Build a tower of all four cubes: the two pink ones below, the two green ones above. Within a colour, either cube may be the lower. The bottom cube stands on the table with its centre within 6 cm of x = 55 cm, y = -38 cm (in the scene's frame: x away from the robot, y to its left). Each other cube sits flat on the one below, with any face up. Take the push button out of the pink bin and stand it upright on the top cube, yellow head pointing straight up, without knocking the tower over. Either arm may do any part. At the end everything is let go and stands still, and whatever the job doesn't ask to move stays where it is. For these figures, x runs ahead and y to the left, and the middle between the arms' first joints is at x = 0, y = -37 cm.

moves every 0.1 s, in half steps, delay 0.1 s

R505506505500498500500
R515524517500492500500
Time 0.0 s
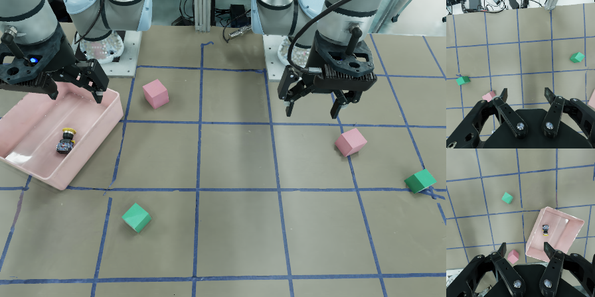C560 R436619350501600504400501506087 L554616340501598480400502503087

R534550539500484500500
R553580566498472500500
R571612597498462498500
R583642629496452499500
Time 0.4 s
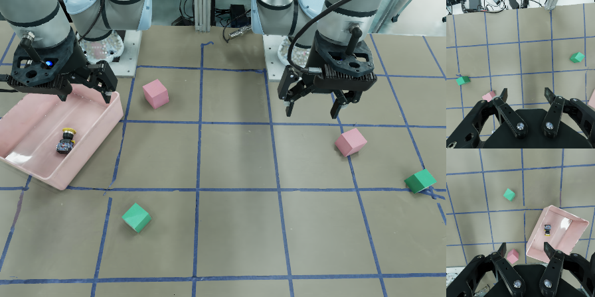C560 R439623352501600504400501502087 L554616340501598480400502503087

R590666658496444499500
R589682685496440499500
R566644649498452500500
R556648662498450500500
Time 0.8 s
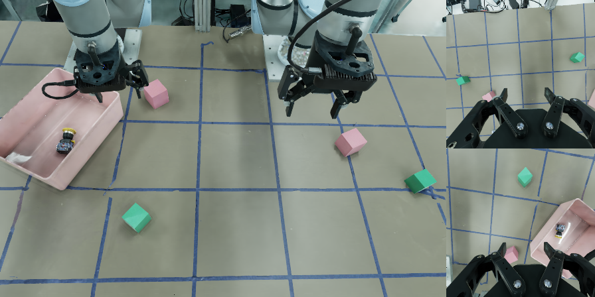C560 R450643371501600503402501478087 L554616340501598480400502503087

R546650674496450501500
R537658692496446499500
R529658700496446499500
R517644690496450499500
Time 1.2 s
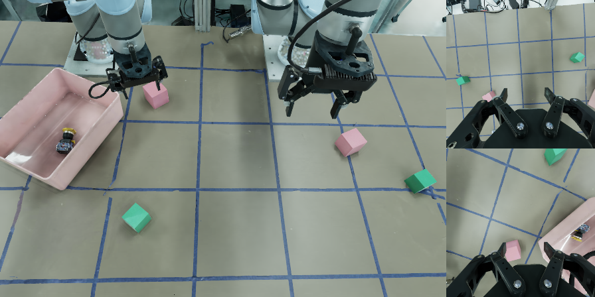C560 R456659388500600502408501461087 L554616340501598480400502503087

R508622663498458498500
R500590624498468500500
R499558582498480500500
R498534547500488500500
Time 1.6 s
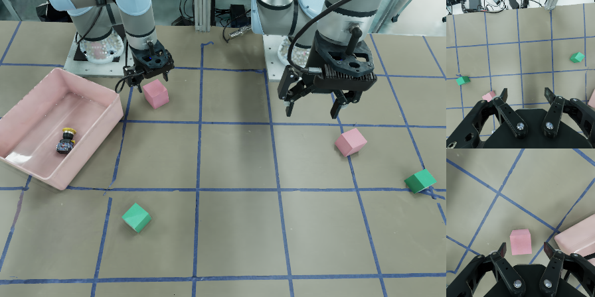C560 R458677411500600501418501442087 L554616340501598480400502503087

R498516525500494500500
R500508512
R499502506
R500500502
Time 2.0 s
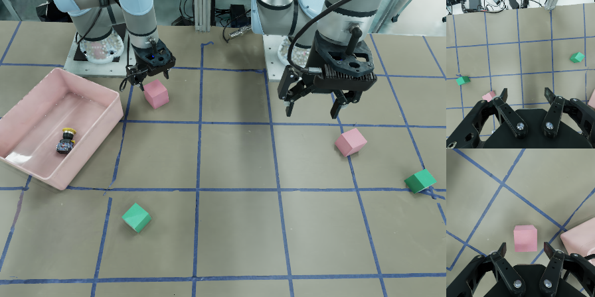C560 R458680416500600501420501439087 L554616340501598480400502503087

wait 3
R499506494500498500500
R500510490500494500500
R500522490
R501532492
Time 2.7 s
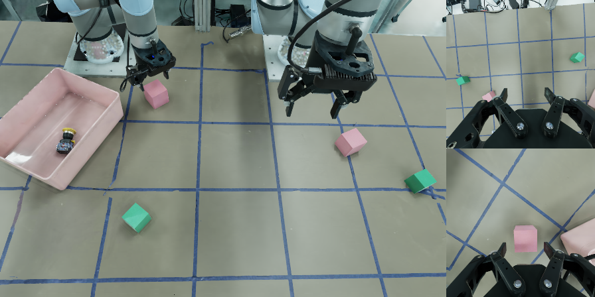C560 R458680415500600500421501439087 L554616340501598480400502503087

R499540494
R499546496
R500548498
R500542500
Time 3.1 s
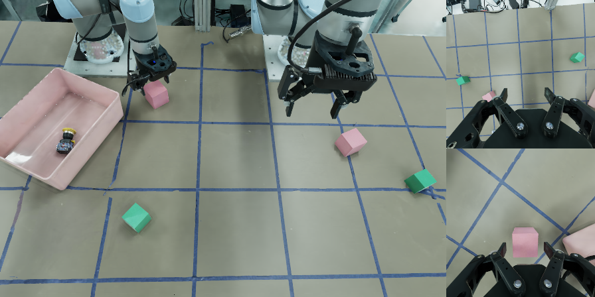C560 R458684414500600500422501437087 L554616340501598480400502503087

R500536500
R498532500
R498522500500500500460
R498516500500500500460
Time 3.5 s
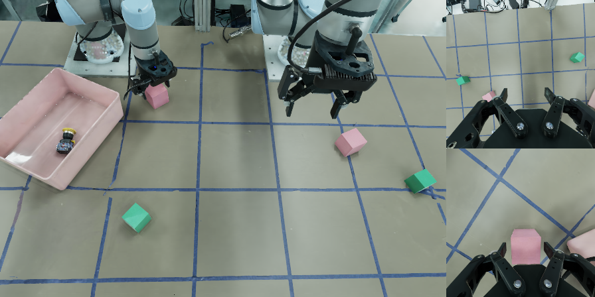C560 R458689414500600500422501437087 L554616340501598480400502503087

R500510500500500500460
R500506500
R500502500500500500460
R500502500500500500460
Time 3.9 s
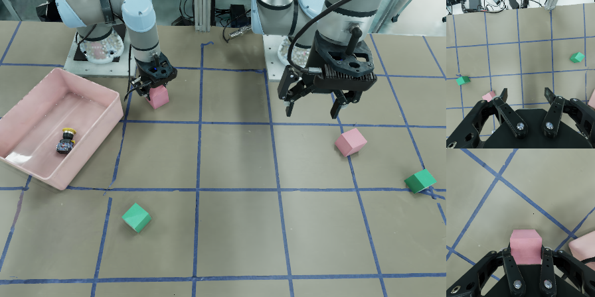C560 R458690414500600500422501437058 L554616340501598480400502503087

R500500500500500500460
R500500500500500500460
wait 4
R500454500
R500408500
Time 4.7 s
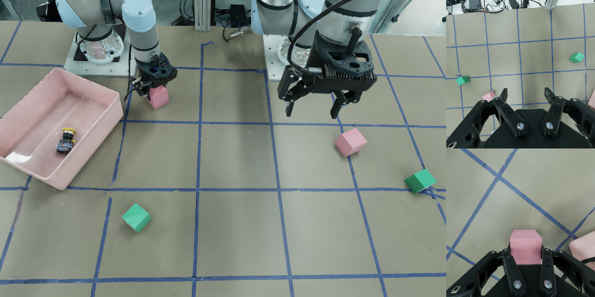C560 R458690414500600500422501437058 L554616340501598480400502503087

R500410500
R500428500
R500456500
R500476500
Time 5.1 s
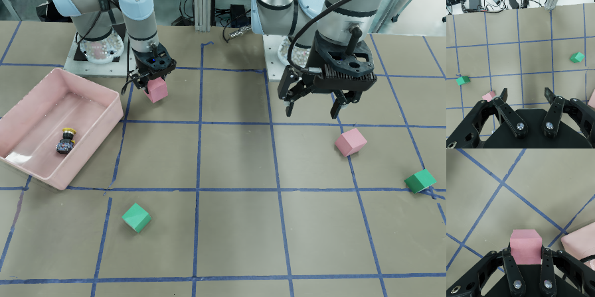C560 R458681414500600501422501437058 L554616340501598480400502503087

R500488500
R500494500
hold
hold
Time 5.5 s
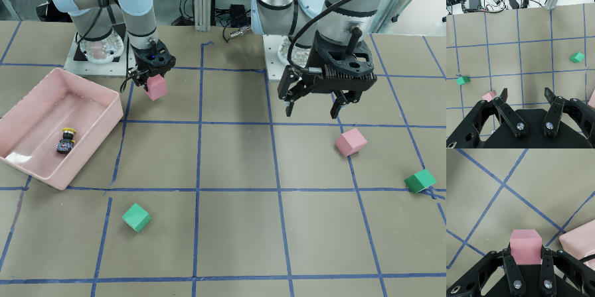C560 R458679415500600501422501437058 L554616340501598480400502503087

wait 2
R504496491500502500490
R514488467500508500490
R528478432500516500490
R546470388500526500490
R567464343500536500490
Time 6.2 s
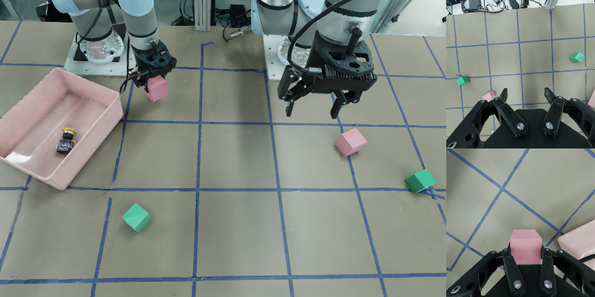C560 R460678411500600500420500439058 L554616340501598480400502503087

R586466305500544500490
R600476272500550500490
R582486318500540500490
R588500305500544500490
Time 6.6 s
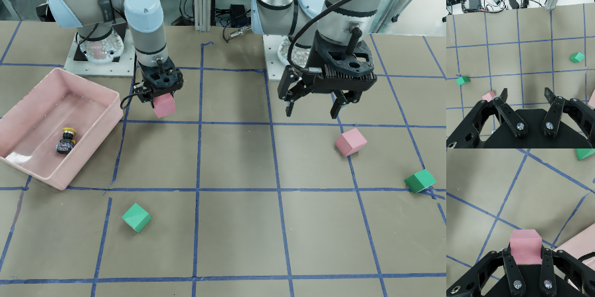C560 R469673389501600500411500454058 L554616340501598480400502503087

R595518296500546500490
R603536278500550500490
R608554271500552500490
R584550326502540500490
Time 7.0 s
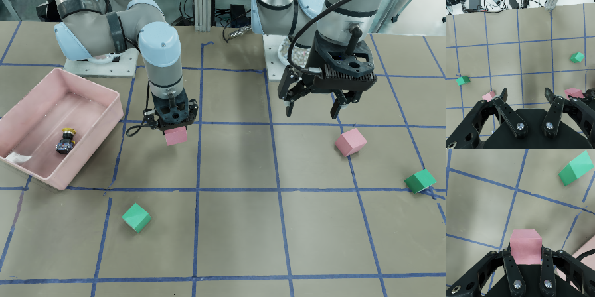C560 R480674365501600500404501471058 L554616340501598480400502503087

R580558339502538502490
R572562359502536502490
R565562376500532502490
R551554403500526500490
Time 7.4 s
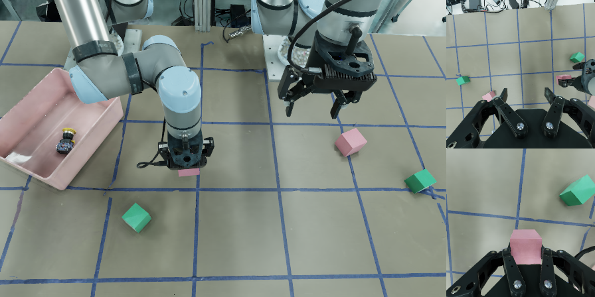C560 R490680344501600500401501488058 L554616340501598480400502503087

R533540435500518500490
R519526462500510500490
R509516480
R504510491
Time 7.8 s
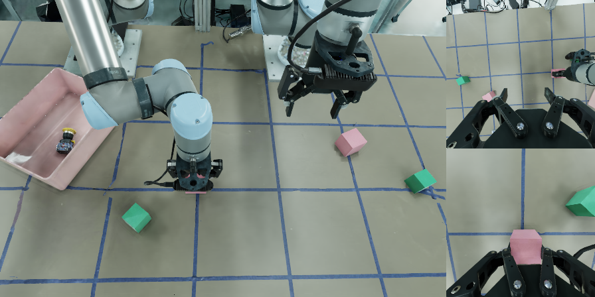C560 R495685334500600500400500497058 L554616340501598480400502503087

R501506496
R502504498
R502504500
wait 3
R500514500
R500526500
R498528500
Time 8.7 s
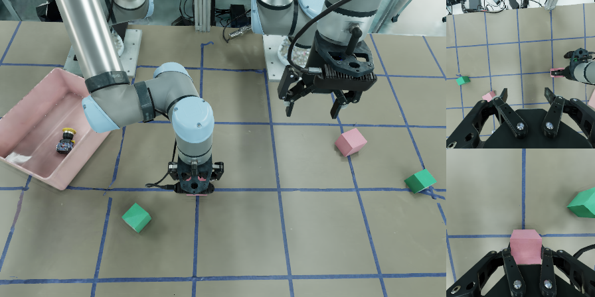C560 R496686333500600500400500497058 L554616340501598480400502503087

R498528502
R498524502
R498518502
R498514500
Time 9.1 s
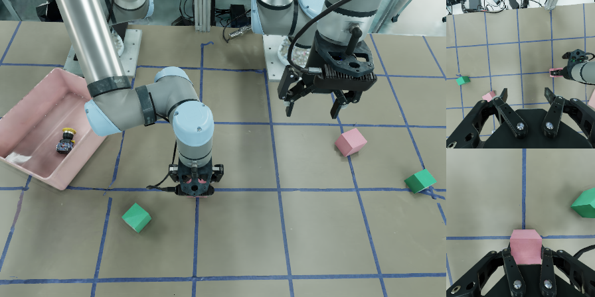C560 R496689333500600500400500497058 L554616340501598480400502503087

R498508500500500500517
R498504500500500500517
R498502500500500500517
R498500500500500500517
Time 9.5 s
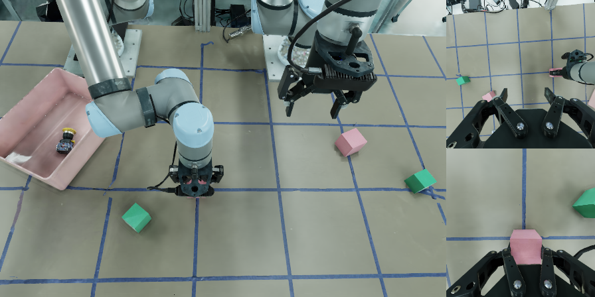C560 R496690333500600500400500497059 L554616340501598480400502503087

R498470500500500500527
R498442500500500500513
R487414505506510501513
R479390506508518501513
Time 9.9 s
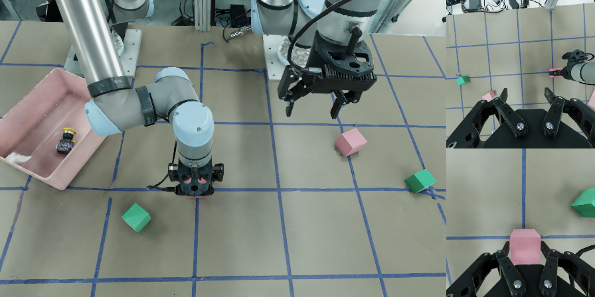C560 R496689334500600500400500497074 L554616340501598480400502503087

R479410506508518499500
R483434505506514499500
R490460502504510499500
R494478501
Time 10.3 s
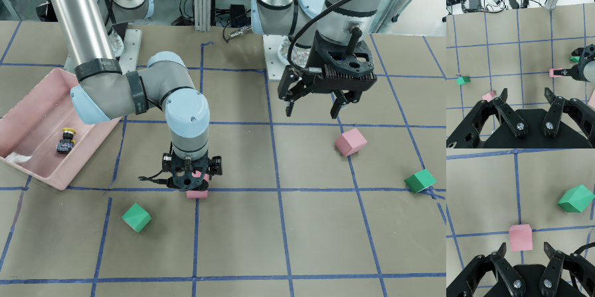C560 R493678334500600503400500504087 L554616340501598480400502503087

R498488500
R500492500
R500494498
R500494498
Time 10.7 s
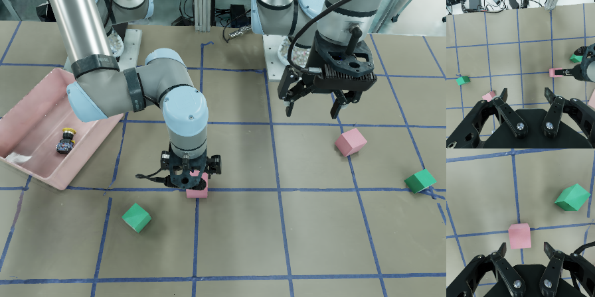C560 R493676335501600504400500506087 L554616340501598480400502503087

R500496498
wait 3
R483480497
R437432491
R374368491
R307302503
R328328507
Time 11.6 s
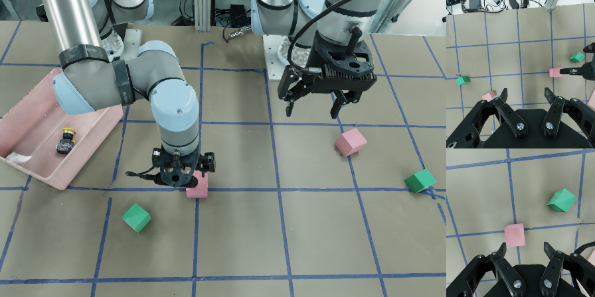C560 R486669333501600504400500506087 L554616340501598480400502503087

R294296532
R345350533
R320324560
R310316584
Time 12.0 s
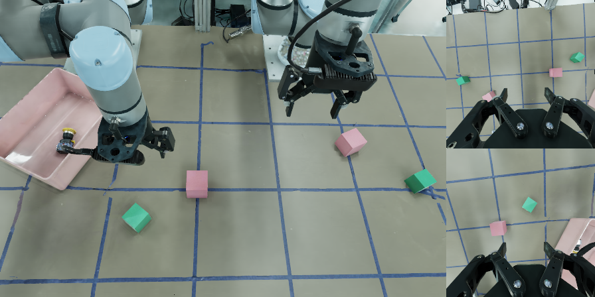C560 R464646335501600504400501506087 L554616340501598480400502503087

R347352575
R355360586
R389394573
R423428555
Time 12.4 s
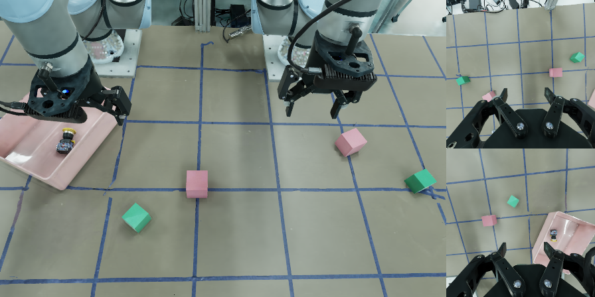C560 R446628343501600504400501506087 L554616340501598480400502503087

R452456537
R473478521
R488490510
R495496505
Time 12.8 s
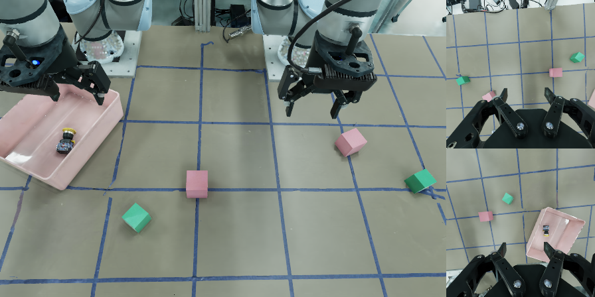C560 R437619349501600504400501506087 L554616340501598480400502503087

hold
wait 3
L518516499502498500500
L569556499504488499500
L642618507510476500500
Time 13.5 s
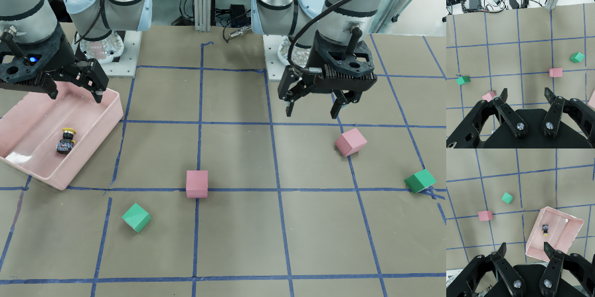C560 R436619350501600504400500506087 L554616340501598480400502503087

L717682529516464501500
L691662530514468501500
L727698564517460503500
L667650557513470502500
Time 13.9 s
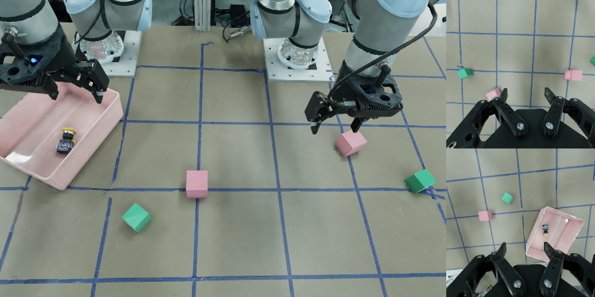C560 R437619349501600504400500506087 L575633342503599485400502491087

L695682596517462505500
L645638581513472504500
L664666618515464505500
L659676646516460507500
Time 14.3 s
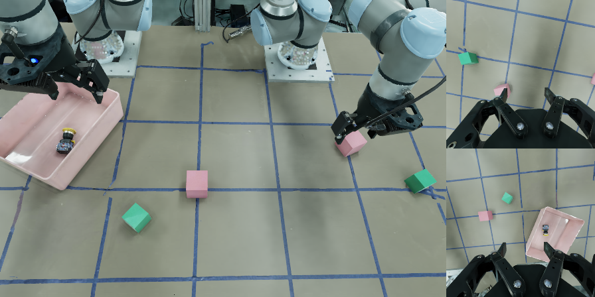C560 R437619349501600504400500506087 L595651350504600491402502478087

L624642624511468506500
L607634629512468508500
L576602606509476506500
L551572576507482505500
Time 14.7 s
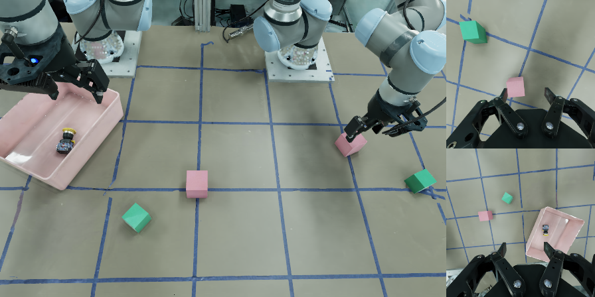C560 R437619349501600504400500506087 L614671366502600498407501463087

L529546549505490503500
L515526526502494502500
L506514513
L503506506
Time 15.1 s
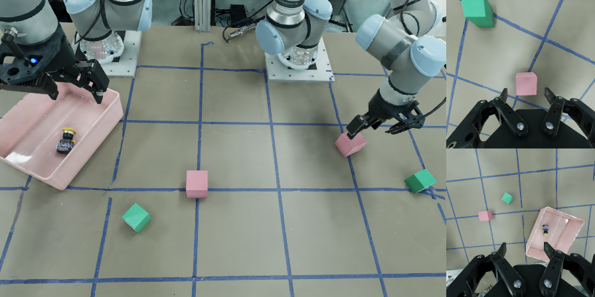C560 R437619349501600504400500506087 L618678373500600500409500458087

L501504504
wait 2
L496512499
L491524498
L487532496
L487540498
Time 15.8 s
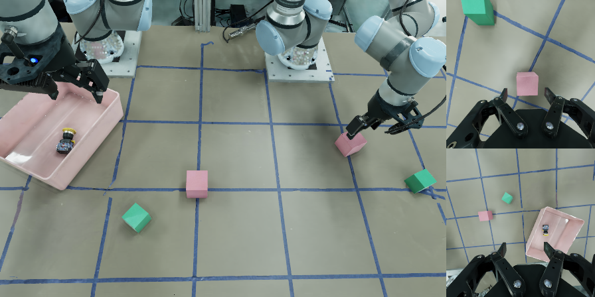C560 R437619349501600504400500506087 L618679374500600500410500457087

L489546498
L494548499
L496550499
L498550500
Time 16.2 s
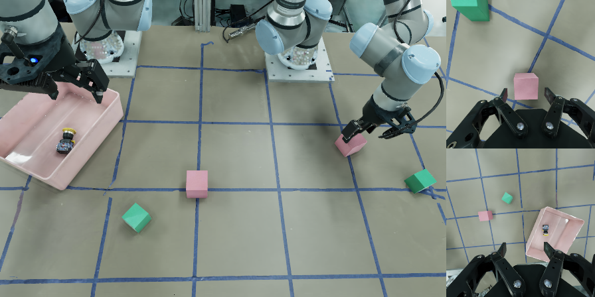C560 R437619349501600504400500506087 L617684373500600500410500457087

L498544500
L498538500
L498532500
L498522500500500500460
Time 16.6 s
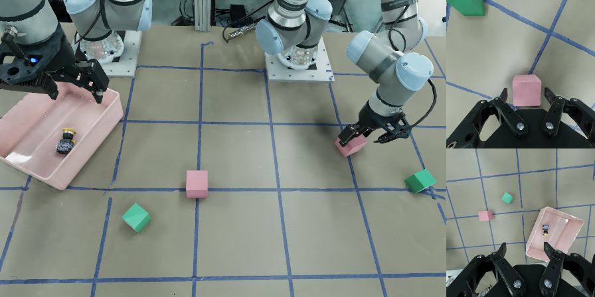C560 R437619349501600504400500506087 L617690373500600500410500457087

L498514500500500500460
L498508500500500500460
L498506500
L498504500500500502460
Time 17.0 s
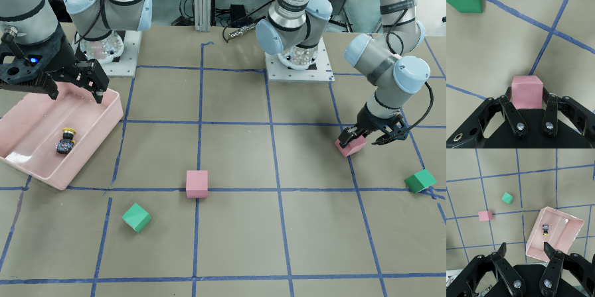C560 R437619349501600504400500506087 L617692374500600500410500457064

L498502500500500502460
L498502500500500502460
L498502500500500502460
hold
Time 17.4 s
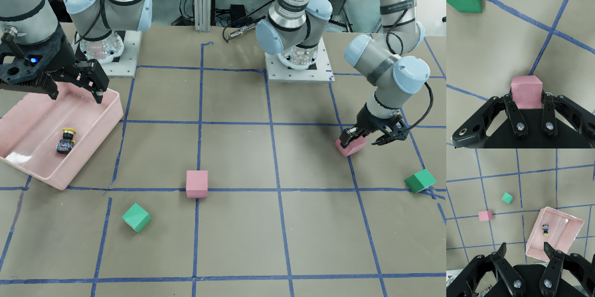C560 R437619349501600504400500506087 L617692373500600500410500457058

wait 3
L498466500
L498432500
L489398496500516500490
L482372491498532498490
L482396491498532498490
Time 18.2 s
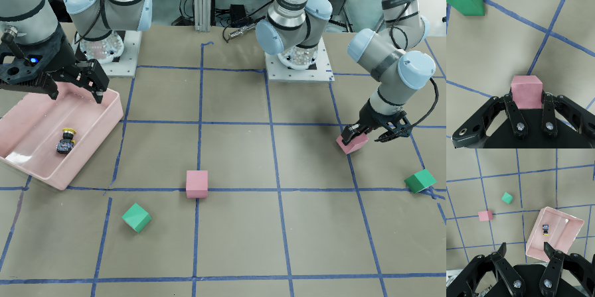C560 R437619349501600504400500506087 L617686374499600501409500459058

L485426495500526498490
L491456496500516500490
L495476497500508500490
L498486498
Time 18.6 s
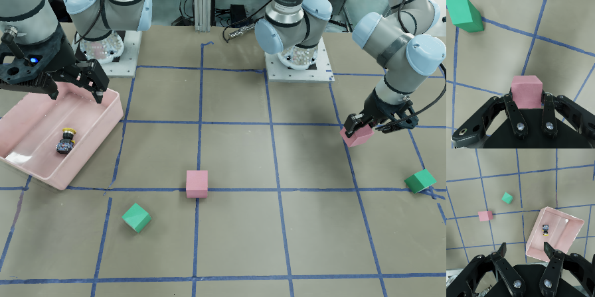C560 R437619349501600504400500506087 L615676373500600500405500469058

L500490498
L500492498
L500494498
L500494498
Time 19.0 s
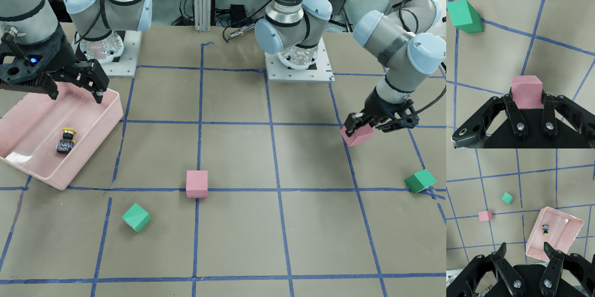C560 R437619349501600504400500506087 L614675373500600500405500470058

L500496498
L500496498
L500496498
L500496498
L500496498
L500496498
L502496498
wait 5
L495498493
L476494470500504500490
L445488433500506500490
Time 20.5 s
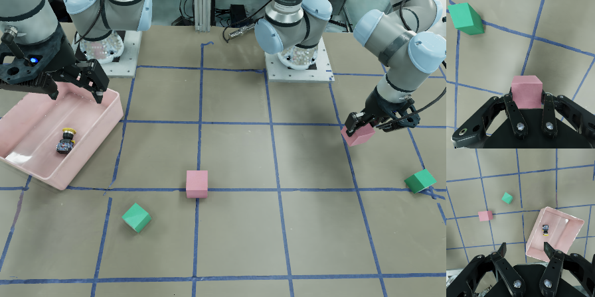C560 R437619349501600504400500506087 L614674372500600500404500471058

L401484392500512500490
L352480356502514500490
L296480330502518500490
L324486364502516500490
